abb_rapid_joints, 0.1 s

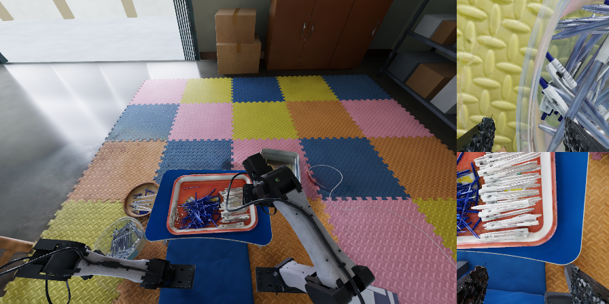R joints 29 77 90 -87 3 30, 224 -111 256, 26 9 -96, -1 -100 -10, 62. L joints 88 136 70 -17 11 28, 50 618 -137, 20 10 -98, 84 -53 12, 51. Camera -51 -34 862, 63 4 -77, 3 -100 -2
T_ROB_R: MoveAbsJ [29.4,77.5,90.2,-86.9,3.0,29.9], vmax, fine, tool0;
T_ROB_R: g_MoveTo 61.5;
T_ROB_L: MoveAbsJ [87.8,136.2,70.0,-17.2,10.7,28.1], vmax, fine, tool0;
T_ROB_L: g_MoveTo 50.8;

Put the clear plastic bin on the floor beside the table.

T_ROB_R: g_MoveTo 61.4;
T_ROB_L: MoveAbsJ [87.3,136.6,71.3,-17.1,10.5,26.9], vmax, fine, tool0;
T_ROB_L: g_MoveTo 51.4;
